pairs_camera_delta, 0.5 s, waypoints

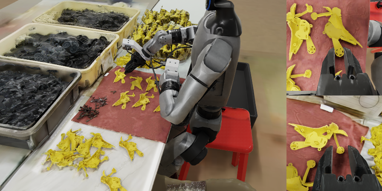R -75 -115 1274, -71 56 43, 1 -60 80, 27. L 102 -17 1147, 9 19 98, 99 13 -11, 16. Camera 687, 0 -80 -60

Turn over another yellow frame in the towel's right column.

R: position x=+0 y=+4 z=+3 rotation rx=+0.0 ry=+0.0 rz=-0.2 grip=-13 | L: rotation rx=-0.4 ry=+0.1 rz=+0.1 grip=-16
